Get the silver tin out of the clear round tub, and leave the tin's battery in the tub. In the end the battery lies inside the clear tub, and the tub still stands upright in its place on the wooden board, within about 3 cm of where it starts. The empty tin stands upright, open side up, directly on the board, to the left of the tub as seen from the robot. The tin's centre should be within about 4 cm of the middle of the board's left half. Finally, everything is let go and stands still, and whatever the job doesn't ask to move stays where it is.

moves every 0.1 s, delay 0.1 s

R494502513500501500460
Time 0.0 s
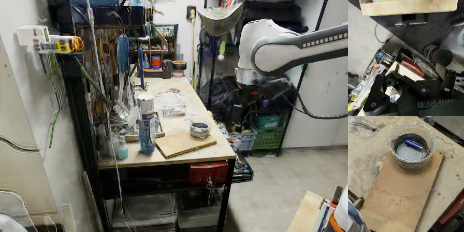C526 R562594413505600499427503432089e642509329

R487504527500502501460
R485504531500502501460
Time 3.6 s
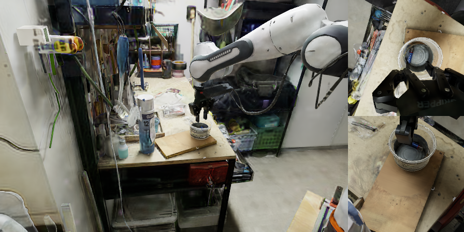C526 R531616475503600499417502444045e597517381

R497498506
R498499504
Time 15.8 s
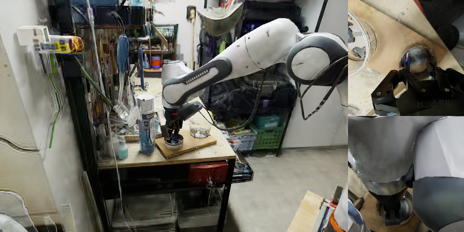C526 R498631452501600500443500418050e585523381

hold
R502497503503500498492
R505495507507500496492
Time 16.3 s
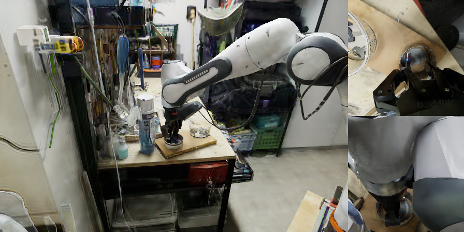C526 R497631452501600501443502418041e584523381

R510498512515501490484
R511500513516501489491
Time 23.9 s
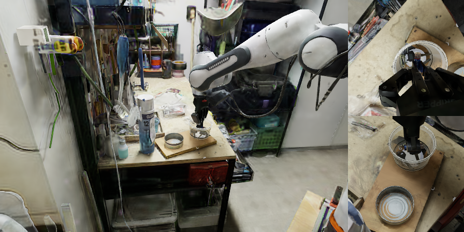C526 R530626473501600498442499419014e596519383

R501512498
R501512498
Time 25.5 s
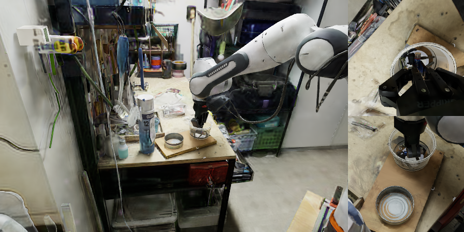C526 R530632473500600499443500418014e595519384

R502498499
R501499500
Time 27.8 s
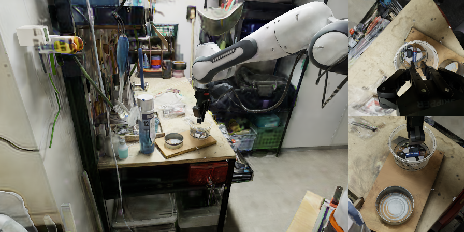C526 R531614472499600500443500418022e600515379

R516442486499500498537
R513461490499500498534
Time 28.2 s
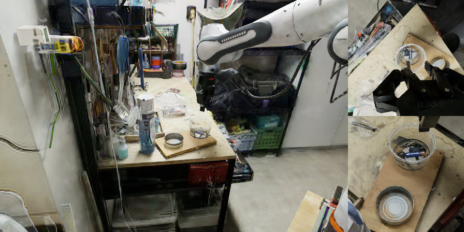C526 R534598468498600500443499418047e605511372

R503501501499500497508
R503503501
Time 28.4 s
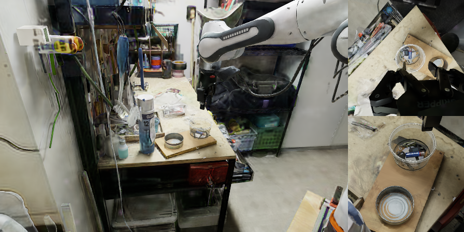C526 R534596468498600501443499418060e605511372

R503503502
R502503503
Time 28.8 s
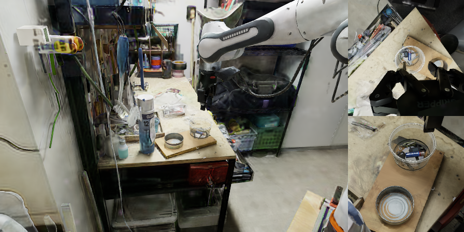C526 R535597467499600499443499418060e605511372

R500499505
R500498504
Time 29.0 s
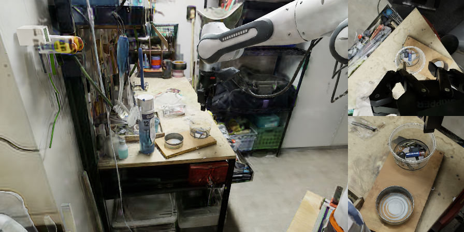C526 R535598467500600499443499418060e605511372

R499498503
R499498501
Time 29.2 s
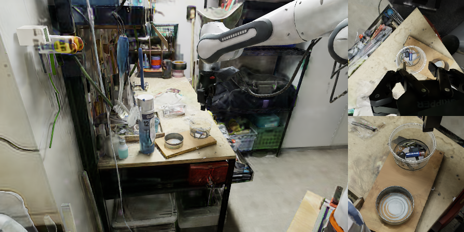C526 R535598468501600499443500418060e605511373

R500499500
hold
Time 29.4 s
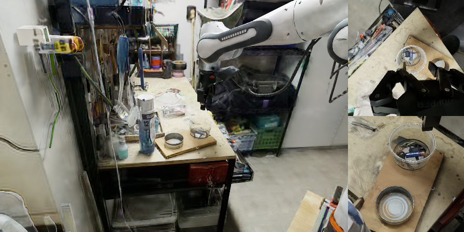C526 R535597468501600500443500418060e604511373

hold
hold
hold
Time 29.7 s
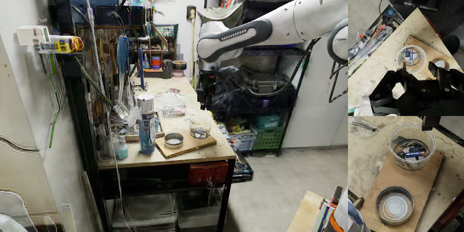C526 R535597468501600500443500418060e604511373

hold
hold
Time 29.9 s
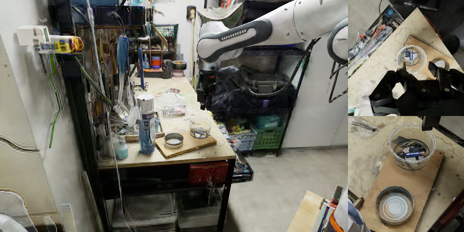C526 R535597468501600500443500418060e604511373

hold
hold
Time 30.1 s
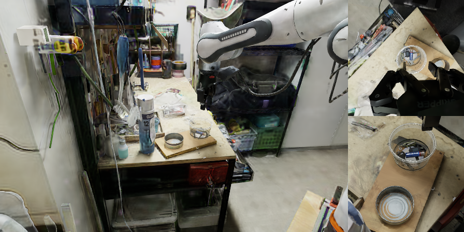C526 R535597468501600500443500418060e604511373

hold
hold
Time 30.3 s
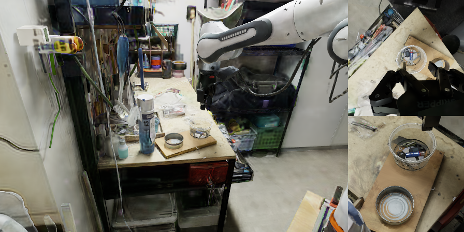C526 R535597468501600500443500418060e604511373

hold
hold
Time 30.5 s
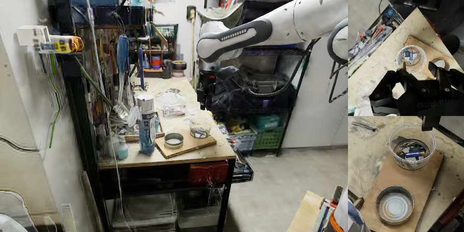C526 R535597468501600500443500418060e604511373

hold
hold
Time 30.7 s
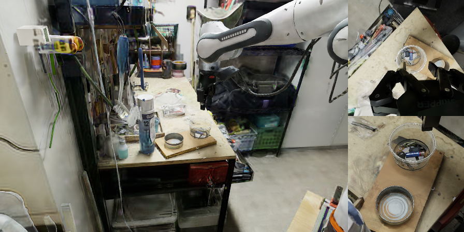C526 R535597468501600500443500418060e604511373

done
